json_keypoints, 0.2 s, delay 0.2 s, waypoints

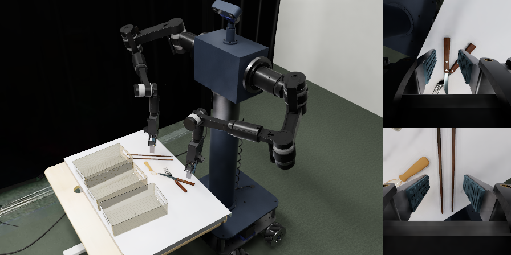R 392 -175 70, 6 -5 -100, -67 -74 0, 54. L 363 109 72, 6 -12 -99, 88 47 0, 36. Base. Camera 1210 1198 1280, -51 -65 -56, -79 62 0
{"right": {"points": [385.0, -168.5, 190.1, 416.9, -147.3, 70.5, 367.1, -201.9, 70.4]}, "left": {"points": [355.1, 123.2, 190.7, 387.4, 121.9, 71.9, 338.3, 95.6, 71.9]}, "base": [0.0, 0.0, 0.000]}

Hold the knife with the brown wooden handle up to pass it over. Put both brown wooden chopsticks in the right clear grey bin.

{"right": {"points": [380.3, -165.1, 165.0, 413.5, -143.0, 45.5, 362.6, -200.0, 45.3]}, "left": {"points": [353.9, 122.0, 160.8, 388.1, 122.0, 42.3, 337.6, 95.5, 41.4]}, "base": [-0.6, -0.2, -0.001]}
